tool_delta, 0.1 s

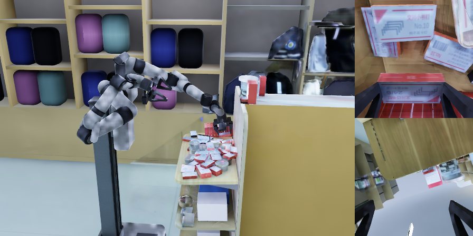R -48 425 1504, 91 40 -7, 21 -33 92, 89. L 282 748 1775, 22 97 8, -97 21 12, 66. Camera 782, 0 34 94, 100 0 0

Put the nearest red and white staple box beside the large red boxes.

L501498501500500500495
